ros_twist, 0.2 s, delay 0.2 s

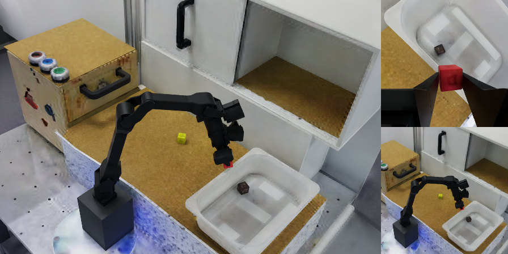R 320 -283 170, 18 -36 -92, -72 -69 13, 30. Camera -565 -838 1184, 59 48 -65, 67 -74 6

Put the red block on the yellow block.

twist: {linear: {x: 0.102, y: 0.414, z: -0.116}, angular: {x: 0.03, y: 0.31, z: 1.94}}
gripper: {position: 0.018}
